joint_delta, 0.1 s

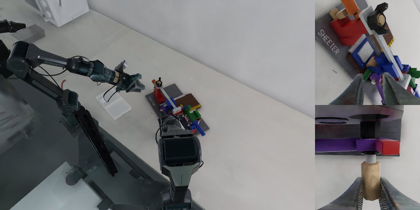R joints 45 94 -38 0 28 68, 200 -109 45, 18 12 -98, -34 -92 -17, 19. L joints -33 68 -31 13 10 -87, 260 118 174, 62 -42 -67, 36 -60 71, 23. Camera -153 -356 907, 44 39 -81, 67 -75 0

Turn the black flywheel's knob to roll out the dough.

R515528479491491522481 L500500500500500500501
